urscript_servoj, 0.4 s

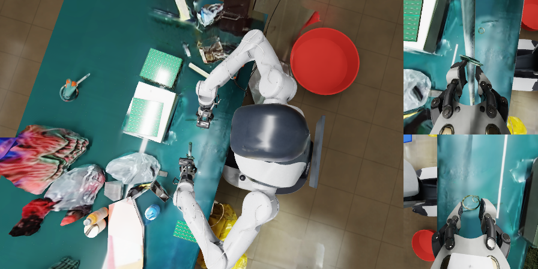R joints -46 -31 24 -114 -35 -34 44, 282 -92 143, -5 62 -78, 99 -5 -10, 39. L joints 25 -26 4 -104 47 -33 -4, 327 135 162, 6 -74 -67, -100 -8 0, 17. Camera 263 71 1505, 2 -7 -100, -99 -17 0
servoj([-0.8113, -0.5401, 0.4178, -1.9811, -0.6180, -0.5936, 0.7653]) # right
rq_move(172) # right
servoj([0.4312, -0.4488, 0.0682, -1.8108, 0.8274, -0.5829, -0.0650]) # left
rq_move(218) # left

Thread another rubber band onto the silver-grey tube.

servoj([-0.7477, -0.6951, 0.5166, -1.8142, -0.4558, -0.7207, 0.6686]) # right
rq_move(178) # right
rq_move(255) # left
